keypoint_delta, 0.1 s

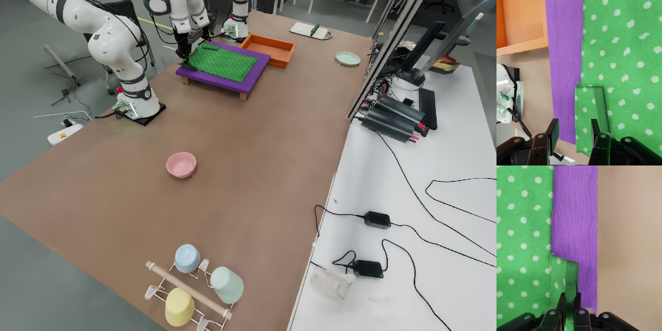R -310 627 1140, 0 100 -1, -33 -1 -94, 12. L -200 601 1402, 21 84 49, -31 54 -78, 41. Camera 771, 5 82 57, 100 -6 0

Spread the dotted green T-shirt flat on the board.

R503494507493501482501500505 L548461492494504484518518467
